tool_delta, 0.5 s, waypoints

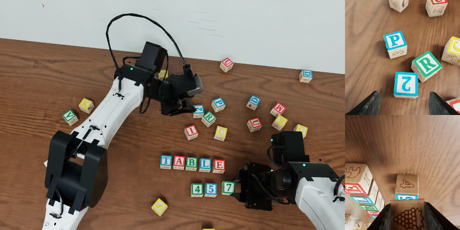R 175 709 163, -45 88 13, -8 11 -99, 29. L 72 708 408, 76 65 7, 9 -1 -100, 48. Camera 777, 2 89 46, 100 -3 0

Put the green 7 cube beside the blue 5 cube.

R512502523494501502489 L491503526498501503501
